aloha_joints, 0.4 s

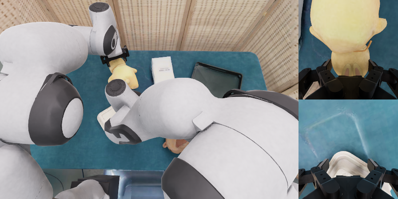R joints 32 22 10 -134 -9 156 114, 374 101 44, 0 0 -100, -94 34 0, 85. L joints -11 30 5 -105 -4 134 108, 641 173 120, -1 0 -100, -39 92 0, 77. Camera 144 -21 842, 37 2 -93, 3 -100 -1
[-0.200, 0.521, 0.091, -1.831, -0.063, 2.343, 1.878, 0.91, 0.564, 0.384, 0.171, -2.347, -0.162, 2.722, 1.996, 1.00]

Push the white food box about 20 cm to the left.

[-0.197, 0.513, 0.092, -1.835, -0.060, 2.338, 1.878, 0.44, 0.564, 0.384, 0.171, -2.347, -0.162, 2.722, 1.996, 1.00]
